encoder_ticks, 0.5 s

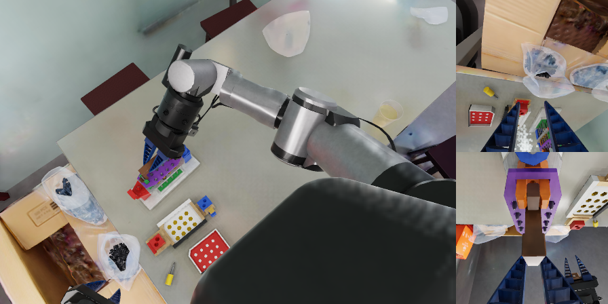R joints -62 -26 32 -42 -90 76 5, 462 -2 150, -6 70 -71, -100 -9 0, 18. L joints -29 87 -55 -132 56 45 -82, 285 240 120, 24 -22 -95, 92 37 14, 35. Camera 142 -1 886, 28 -23 -93, -64 -76 0
1342,1755,2409,1567,1023,2917,2105,18,1723,3038,1420,551,2682,2564,1110,35

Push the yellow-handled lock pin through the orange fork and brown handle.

1343,1757,2411,1570,1025,2914,2104,3,1939,2904,1411,542,2369,2486,882,34
